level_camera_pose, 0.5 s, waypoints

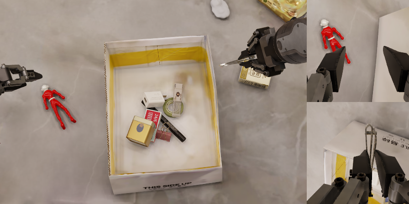R 184 890 472, -30 91 30, 25 37 -89, 11. L -252 896 429, 46 79 41, 83 -55 13, 47. Camera 1055, 0 92 39, 100 0 0
R546723368470591530525537411011 L437724357546579541583445513047

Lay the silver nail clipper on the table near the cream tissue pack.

R563734366476594524527530408004 L452720359548583530588456480047
